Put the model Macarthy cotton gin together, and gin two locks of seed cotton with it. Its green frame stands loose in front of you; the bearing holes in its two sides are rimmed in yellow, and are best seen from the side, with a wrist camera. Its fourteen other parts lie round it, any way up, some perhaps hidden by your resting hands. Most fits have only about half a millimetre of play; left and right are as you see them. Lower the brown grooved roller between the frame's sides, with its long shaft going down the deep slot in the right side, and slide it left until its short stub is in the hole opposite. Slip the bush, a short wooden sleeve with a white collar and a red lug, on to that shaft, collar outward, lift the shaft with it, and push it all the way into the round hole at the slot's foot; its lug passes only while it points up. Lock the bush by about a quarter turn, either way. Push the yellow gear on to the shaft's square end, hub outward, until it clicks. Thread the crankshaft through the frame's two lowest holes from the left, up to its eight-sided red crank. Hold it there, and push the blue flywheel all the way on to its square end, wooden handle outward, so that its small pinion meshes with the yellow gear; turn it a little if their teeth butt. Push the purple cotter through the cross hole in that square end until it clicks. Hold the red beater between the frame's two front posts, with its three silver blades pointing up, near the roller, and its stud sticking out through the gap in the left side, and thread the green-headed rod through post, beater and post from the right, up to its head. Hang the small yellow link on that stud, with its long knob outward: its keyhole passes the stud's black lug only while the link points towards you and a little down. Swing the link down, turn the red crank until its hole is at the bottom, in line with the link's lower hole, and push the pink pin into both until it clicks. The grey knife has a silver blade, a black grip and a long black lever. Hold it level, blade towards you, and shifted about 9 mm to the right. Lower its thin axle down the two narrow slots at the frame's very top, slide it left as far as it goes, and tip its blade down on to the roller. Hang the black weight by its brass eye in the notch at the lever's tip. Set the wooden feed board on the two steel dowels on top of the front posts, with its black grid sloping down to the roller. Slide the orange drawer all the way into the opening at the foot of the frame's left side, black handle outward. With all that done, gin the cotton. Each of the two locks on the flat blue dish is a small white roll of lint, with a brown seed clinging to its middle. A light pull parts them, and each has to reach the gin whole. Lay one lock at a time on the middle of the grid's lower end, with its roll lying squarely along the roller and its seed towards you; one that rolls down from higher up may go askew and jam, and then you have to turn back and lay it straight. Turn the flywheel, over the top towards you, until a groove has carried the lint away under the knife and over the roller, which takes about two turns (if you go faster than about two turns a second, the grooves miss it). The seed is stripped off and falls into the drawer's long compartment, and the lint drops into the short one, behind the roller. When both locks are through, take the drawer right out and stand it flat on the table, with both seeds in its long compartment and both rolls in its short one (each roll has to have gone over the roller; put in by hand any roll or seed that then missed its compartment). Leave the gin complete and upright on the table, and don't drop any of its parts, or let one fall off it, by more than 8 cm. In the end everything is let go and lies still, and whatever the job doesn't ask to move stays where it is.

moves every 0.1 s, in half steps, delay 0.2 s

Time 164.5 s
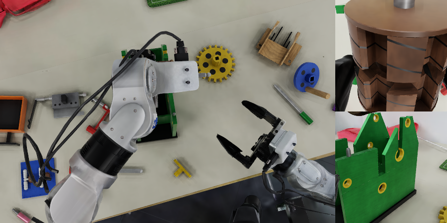C576 R527669293420490559559500580080e591647248 L488657310506592538506538408058e467626253

L469476535519478520490
L472474533517480520490
L473474530516484517490e533488501
L472472525516486517490
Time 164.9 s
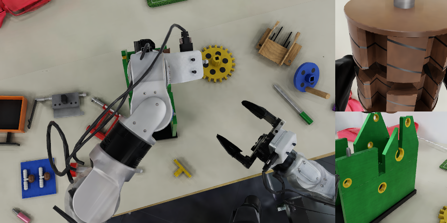C576 R526669293420491559559500580080e591647248 L486657316491589544510545411058e474626255

L479482517512490510490
L483492510509492507490
L483494508507494504490
L484498506507494506490
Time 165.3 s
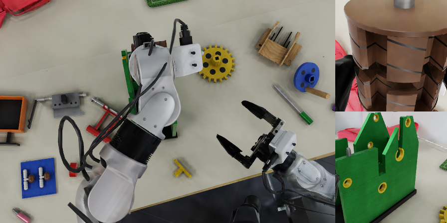C576 R526669293420491559559500580080e591647248 L485656318485587548511549414058e477625255

L484492506507494506490
L486486506507494504490
L486484506507494504490
L486484506507494504490
